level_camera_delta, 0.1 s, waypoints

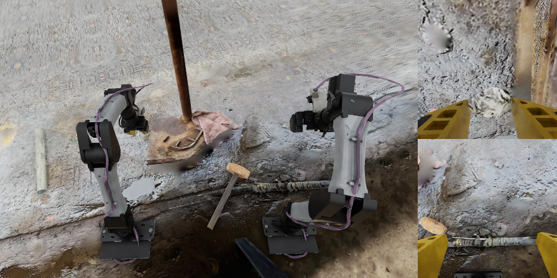R 343 619 466, 0 90 44, 100 -1 2, 94. L -325 830 592, 5 100 3, 100 -6 2, 42. Camera 916, -1 83 56, 100 1 0

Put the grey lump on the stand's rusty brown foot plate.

R500500500 L580455515510520498458
